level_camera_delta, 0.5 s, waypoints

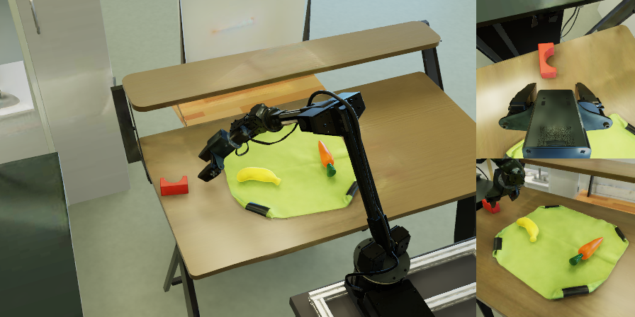R -71 943 994, -67 75 -1, -2 -1 100, 55. Camera 1002, 0 68 73, 100 0 0

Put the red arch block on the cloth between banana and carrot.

R467501491501491505501
